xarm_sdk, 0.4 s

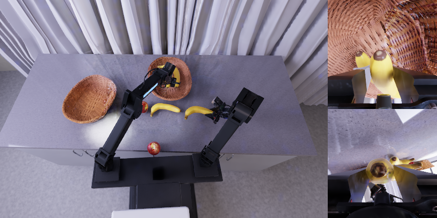R 287 -316 65, 34 75 -57, -78 56 27, 38. L 527 -94 67, 46 -18 -87, 35 94 -1, 36. Camera -199 -49 1052, 47 0 -88, -5 -100 -2
right.set_servo_cartesian([287.4, -316.1, 65.2, 154.7, 51.3, -145.8])
right.set_gripper_position(380)
left.set_servo_cartesian([526.7, -93.7, 67.5, -179.6, 29.5, 160.0])
left.set_gripper_position(367)

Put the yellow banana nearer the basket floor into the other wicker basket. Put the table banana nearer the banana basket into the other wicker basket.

right.set_servo_cartesian([293.0, -305.5, 80.1, 155.7, 49.6, -144.0])
right.set_gripper_position(0)
left.set_servo_cartesian([522.0, -69.1, 89.9, -179.9, 29.7, 158.7])
left.set_gripper_position(0)
